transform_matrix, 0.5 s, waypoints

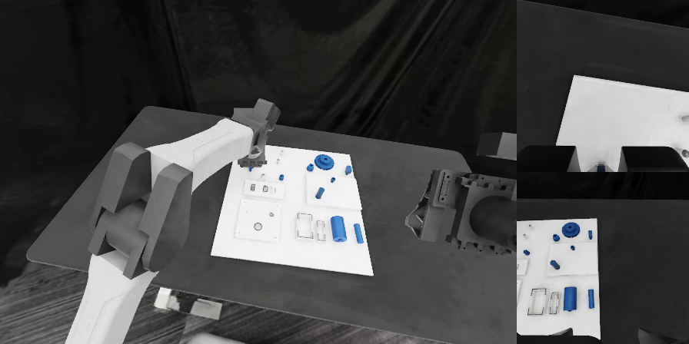R 332 -246 217, 70 0 -71, 1 -100 1, 74. L 552 104 22, 57 13 -81, 22 -98 0, 7. Camera 128 34 548, 61 6 -79, 17 -98 5
right matrix: 0.712 0.013 0.702 0.332 0.016 -1.000 0.003 -0.246 0.702 0.009 -0.713 0.217; gripper: 0.074
left matrix: 0.792 0.218 0.571 0.552 0.175 -0.976 0.130 0.104 0.585 -0.003 -0.811 0.022; gripper: 0.007

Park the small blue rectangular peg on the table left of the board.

right matrix: 0.713 0.013 0.701 0.332 0.016 -1.000 0.003 -0.246 0.701 0.009 -0.713 0.216
left matrix: 0.793 0.218 0.568 0.539 0.175 -0.976 0.131 0.111 0.583 -0.005 -0.812 0.073; gripper: 0.000
